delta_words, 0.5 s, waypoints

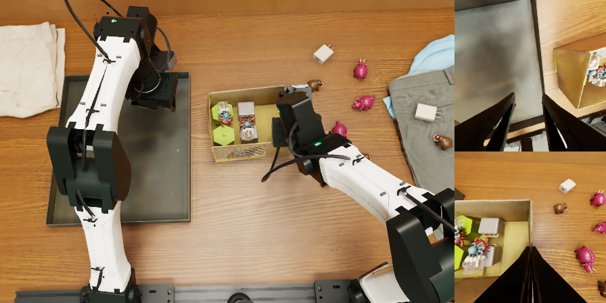R 137 809 371, -4 75 66, 100 -1 7, 4. L -152 787 396, 18 98 -8, 97 -19 -17, 44. Camera 898, -1 94 34, 100 1 0

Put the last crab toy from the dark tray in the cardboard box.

R right 0 tipaway 0 close 4 L left 93 up 9 away 11 tipaway 7 cw 11 tipleft 2 open 6
